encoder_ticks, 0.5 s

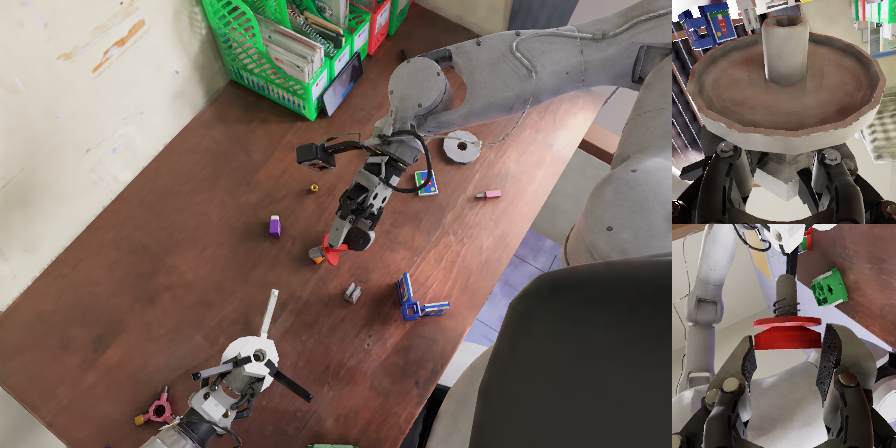R joints -4 10 -10 -120 65 6 50, 295 -222 265, 21 87 -45, -29 -39 -87, 47. L joints 22 -68 9 -51 -97 41 -59, 380 -19 116, -29 -91 -28, 91 -35 20, 28. Camera 229 -14 903, 12 -34 -93, -94 -34 0
2006,2163,1938,681,2788,2119,2613,47,2303,1269,2147,1464,948,2511,1379,28

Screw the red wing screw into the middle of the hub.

2189,1828,1760,786,3113,2315,2461,3,2303,1269,2147,1464,948,2511,1379,0
